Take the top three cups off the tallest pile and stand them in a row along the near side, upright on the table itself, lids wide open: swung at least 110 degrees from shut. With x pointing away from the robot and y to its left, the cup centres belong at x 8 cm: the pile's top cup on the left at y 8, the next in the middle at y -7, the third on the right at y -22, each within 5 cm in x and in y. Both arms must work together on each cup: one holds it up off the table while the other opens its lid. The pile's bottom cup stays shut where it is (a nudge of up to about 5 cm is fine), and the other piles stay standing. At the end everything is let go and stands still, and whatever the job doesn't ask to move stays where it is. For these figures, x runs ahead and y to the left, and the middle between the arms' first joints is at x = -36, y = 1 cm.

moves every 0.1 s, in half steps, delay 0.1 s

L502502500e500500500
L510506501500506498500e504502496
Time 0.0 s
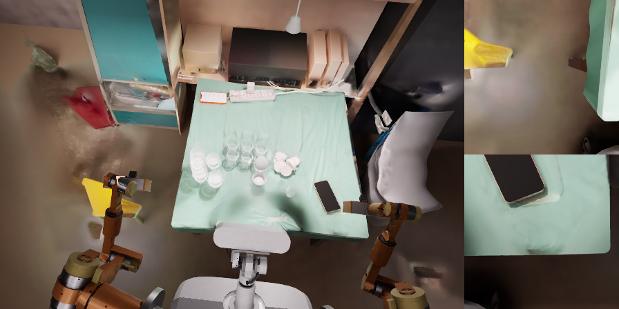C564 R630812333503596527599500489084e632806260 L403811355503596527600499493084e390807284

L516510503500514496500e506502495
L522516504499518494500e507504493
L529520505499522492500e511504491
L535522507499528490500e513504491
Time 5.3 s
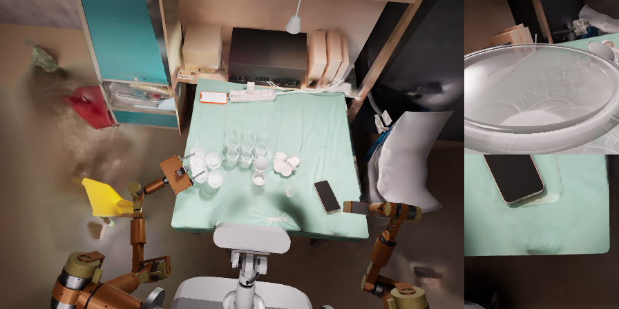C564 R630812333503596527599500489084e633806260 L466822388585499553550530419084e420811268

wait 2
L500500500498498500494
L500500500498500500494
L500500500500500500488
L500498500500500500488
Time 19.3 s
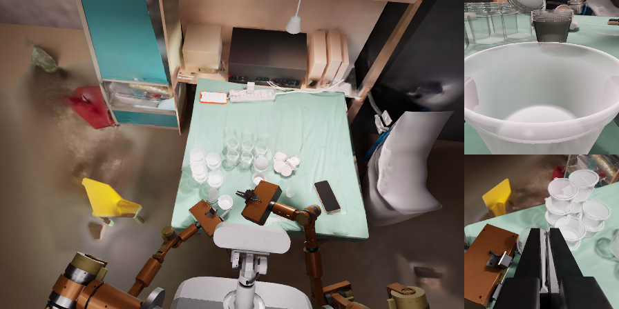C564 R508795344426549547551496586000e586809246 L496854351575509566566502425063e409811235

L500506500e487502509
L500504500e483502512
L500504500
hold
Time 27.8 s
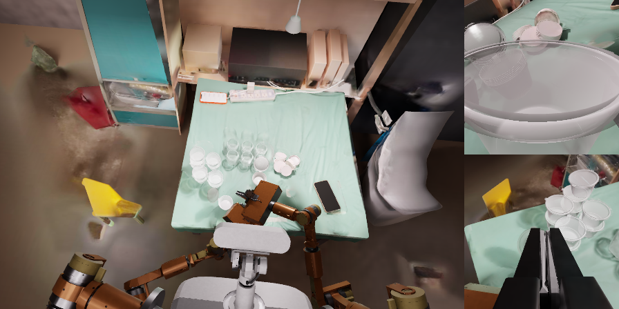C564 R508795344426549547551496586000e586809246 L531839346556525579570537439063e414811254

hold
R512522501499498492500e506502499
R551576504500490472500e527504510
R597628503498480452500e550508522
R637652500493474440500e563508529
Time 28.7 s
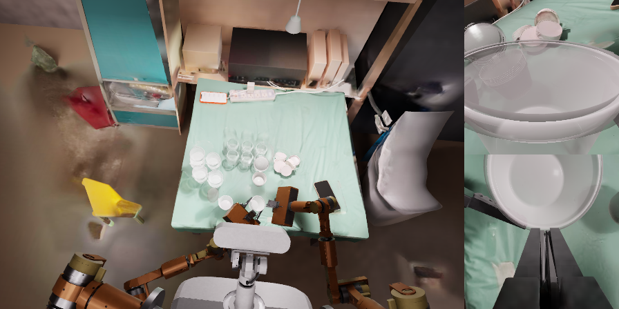C564 R545835342453585525521483596000e601811252 L531839346556525579570537439063e414811254

R506504499
hold
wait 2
R496510502498502498500
R492522505
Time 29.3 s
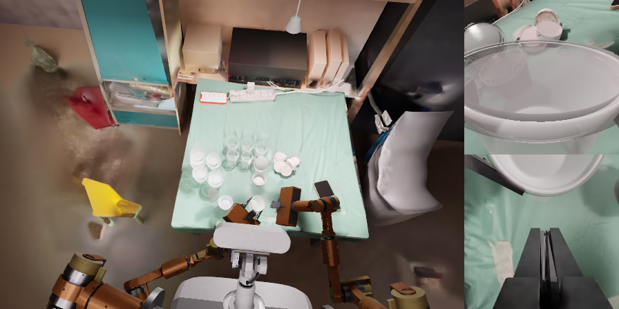C564 R547837342455586524519483597000e603811253 L531839346556525579570537439063e414811254

R492524505498502500500
R488524503
R486524503e479500492
R492516503e477498492
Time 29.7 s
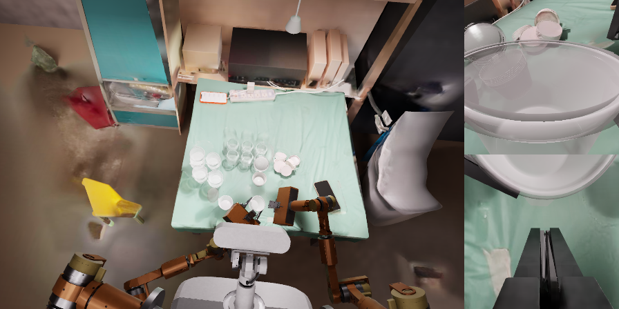C564 R545841343456587523520484597000e602810253 L531839346556525579570537439063e414811254

R488504501
R484496503
R482492504
R482490506
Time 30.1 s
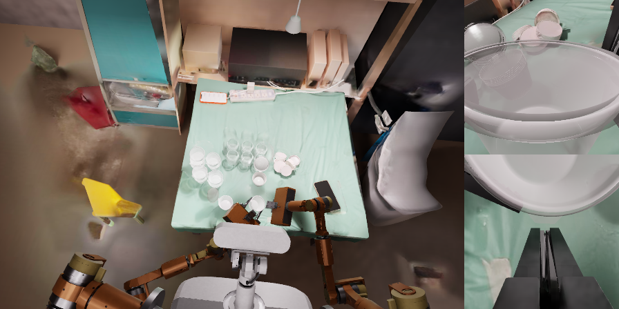C564 R543843343456587523520484597000e598810252 L531839346556525579570537439063e414811254

R490492503
R498492500e482498498
R502488500e480496498
R502484498
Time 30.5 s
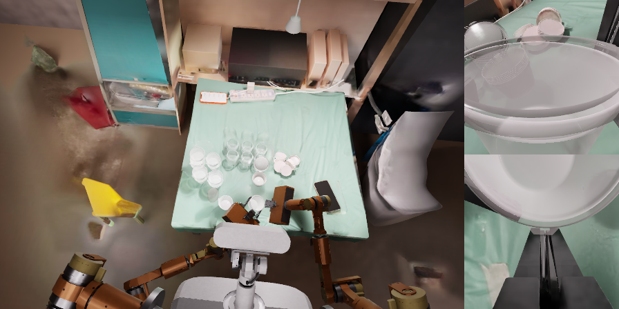C564 R542841344456587523520485597000e595810253 L530840347556525579570537439063e414811255

R504478498501498506500
R504474500501498512500
R500478500504500524500
R496480498505500534500
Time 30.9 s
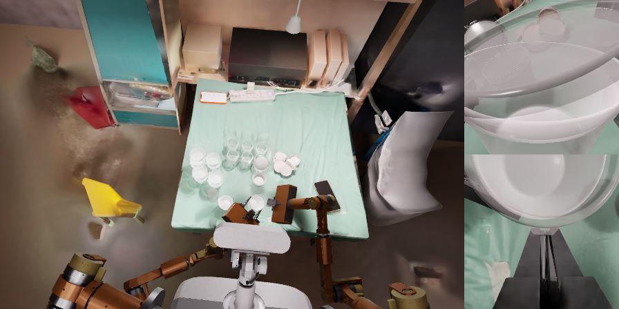C564 R542836344450583524520485597000e595810252 L530840347555525579571537439063e414811255

R494478499503498536500
R492476501503498538500
R488474501505500530500e490500479
R486472501504500524500
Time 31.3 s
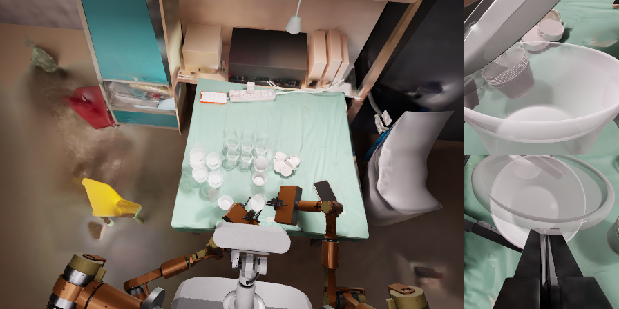C564 R540831344430566525523487597000e596810247 L530840347556525579570537439063e414811255

R480468502501500516500
R476464504501500508500
R470464507501500506500
R465464509
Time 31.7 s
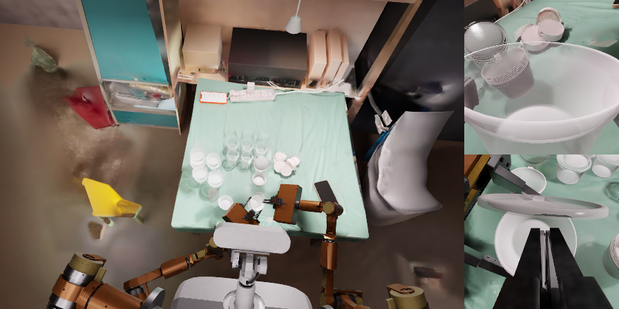C564 R536824345423558527524488596000e593810246 L530840347556525579570537439063e414811255

R466478507500500504500
R470488507
R474492506e501500510
R472492506500500502500e503500510
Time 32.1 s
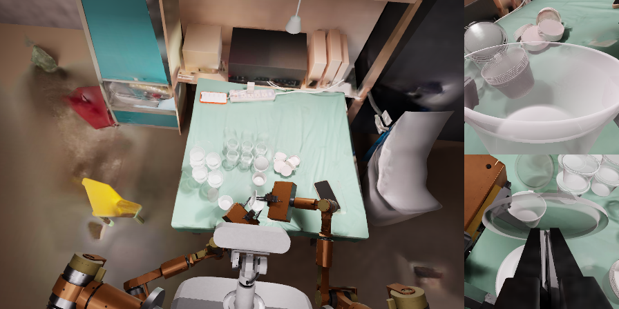C564 R529820346422556526524489596000e589809248 L530840347556525579570537439063e414811255

R479492508
R478496506500500502500
R474500506500500504500
R474502506
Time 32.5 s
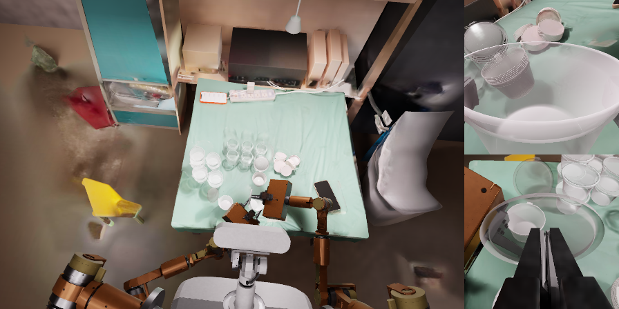C564 R524819347421555527525489596000e589809250 L530840347556525579570537439063e414811255

R488500503
R498496500e514504505
R508486497e523504506
R520476494
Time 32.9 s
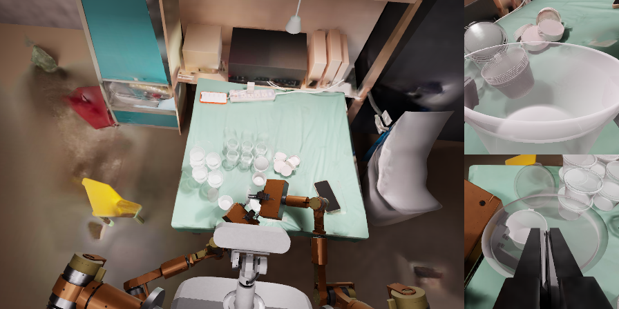C564 R521818348420554526525489596000e588808251 L530840347556525579570537439063e414811255

R535458489
R545444486
R549442486
R549440486
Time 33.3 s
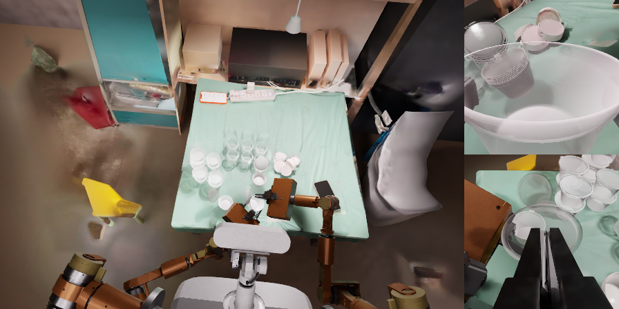C564 R529809345420554526524489596000e592809253 L530840347556525579570537439063e414811255

R549440486
R549440486
R528466494
R508492501
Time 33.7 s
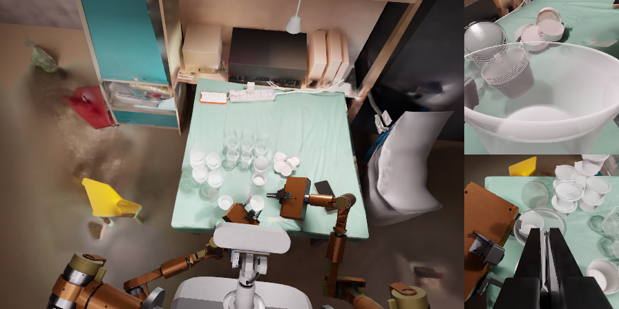C564 R539796342420554527525489596000e596809257 L530840347556525579570537439063e414811254

hold
hold
L502510504499494488500
L505520510496488478500
L507524507496488476500
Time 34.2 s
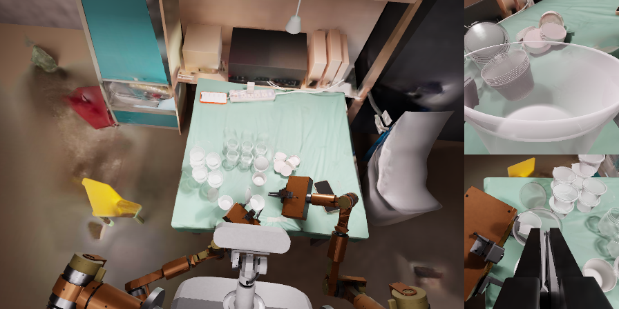C564 R539796342420554527525489596000e597808258 L531840347555522581574531441063e416811254

L505522508496490476500e516496523
L505514506499494486500e505498530
L507510505499496488500
L505516508497492484500
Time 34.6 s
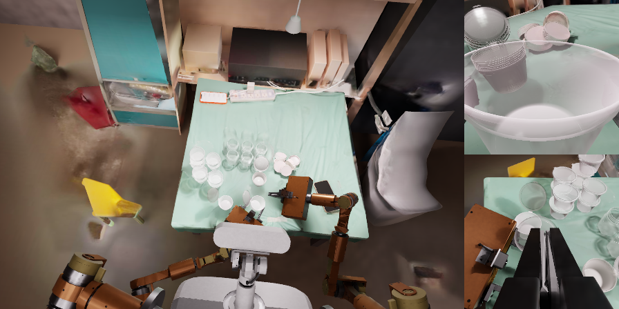C564 R539796342420554527525489596000e597808258 L532845349552516584582518446062e420810256

L505516506499492486500
L504510504499496492500e508496525
L502510504499496492500e506496528
L502512504499496490500
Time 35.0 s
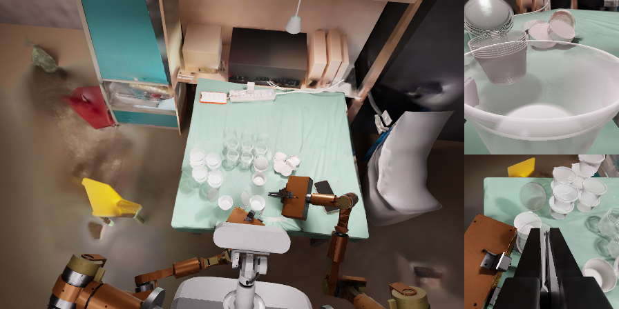C564 R539796342420554527525489596000e597808258 L533848349549513586586509449062e423809259

L501512506499496492500
L502512504499496492500
L504508502499498494500
L502508502e506496520
